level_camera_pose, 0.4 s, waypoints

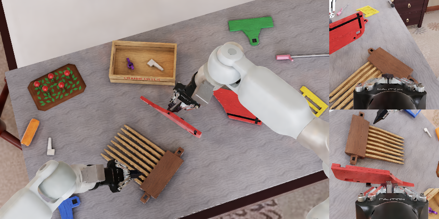R 17 1265 436, -47 87 -11, -79 -36 50, 12. L -69 1306 246, 70 70 18, 16 9 -98, 0. Camera 1458, 0 95 33, 100 0 0
R504816359453587489421464550012 L483827312570570518516509402000

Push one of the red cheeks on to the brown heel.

R500825354446582478425466557000 L484829311578558524527503404000
